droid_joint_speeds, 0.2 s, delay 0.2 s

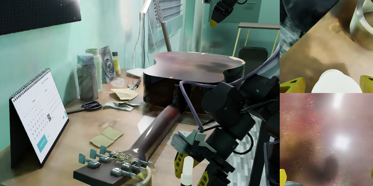R joints -13 76 98 -84 -6 -12, 272 -273 319, 49 0 -87, 1 -100 1, 94. L joints 46 69 21 1 0 0, 206 442 53, 47 49 -73, 72 -70 0, 63. Camera 136 891 433, 36 -86 -36, -92 -38 1

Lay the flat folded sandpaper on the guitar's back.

[0.00, 0.00, 0.00, 0.00, 0.00, 0.00, 0.00, 0.03, -0.17, 0.02, -0.19, 0.04, 0.01, 0.32]
